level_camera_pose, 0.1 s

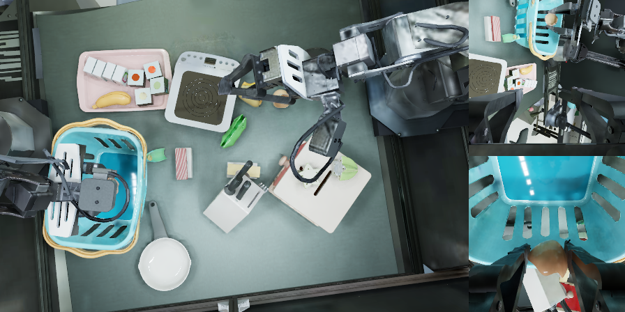R -246 628 -22, 37 93 -2, 7 0 100, 37. L 5 465 125, -83 54 -14, -53 -84 -10, 62. Camera 774, 0 100 7, 100 0 0
R439657244537593498507500600037 L501616281417554486447416490062

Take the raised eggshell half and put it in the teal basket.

R438670244533594498508499600000 L501616281417554486447416490063
